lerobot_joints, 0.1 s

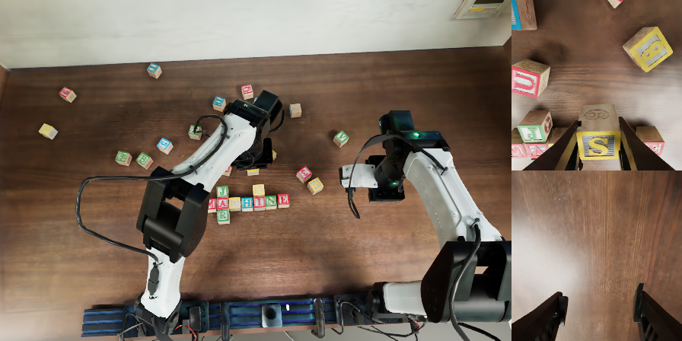R joints -3 89 65 -66 1 -89, 270 -258 115, 0 -1 -100, 100 -4 0, 58. L joints -32 123 101 -67 0 -33, 357 31 80, 0 0 -100, 5 -100 0, 30. Camera 22 31 908, 36 -1 -93, -4 -100 -1
{"right_j1.pos": -2.6, "right_j2.pos": 88.8, "right_j3.pos": 64.6, "right_j4.pos": -65.9, "right_j5.pos": 0.8, "right_j6.pos": -89.2, "right_grip.pos": 57, "left_j1.pos": -32.1, "left_j2.pos": 122.6, "left_j3.pos": 100.9, "left_j4.pos": -67.3, "left_j5.pos": -0.3, "left_j6.pos": -32.9, "left_grip.pos": 30}

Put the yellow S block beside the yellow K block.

{"right_j1.pos": -3.6, "right_j2.pos": 89.0, "right_j3.pos": 64.1, "right_j4.pos": -65.6, "right_j5.pos": -0.2, "right_j6.pos": -90.1, "right_grip.pos": 58, "left_j1.pos": -33.6, "left_j2.pos": 123.2, "left_j3.pos": 100.5, "left_j4.pos": -66.6, "left_j5.pos": -0.2, "left_j6.pos": -33.9, "left_grip.pos": 14}
